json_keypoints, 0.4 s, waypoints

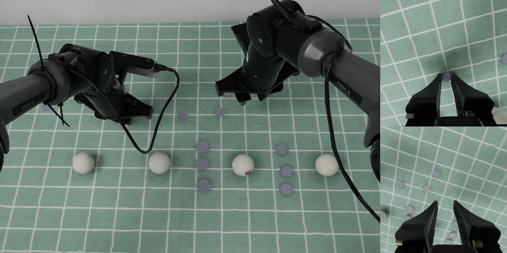R 402 -100 70, 13 4 -99, 28 -96 0, 32. L 393 150 14, 17 -4 -98, -26 -97 -1, 18. Camera 10 -13 689, 47 4 -88, 0 -100 -4
{"right": {"points": [386.3, -103.9, 188.8, 394.9, -74.5, 69.9, 409.7, -124.6, 70.0]}, "left": {"points": [372.0, 154.2, 132.2, 387.9, 131.1, 14.0, 397.8, 168.1, 14.3]}}

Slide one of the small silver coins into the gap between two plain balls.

{"right": {"points": [386.4, -103.7, 193.2, 395.6, -74.1, 74.3, 410.5, -124.1, 74.5]}, "left": {"points": [290.9, 146.8, 134.1, 299.8, 127.0, 15.0, 310.5, 158.1, 15.1]}}
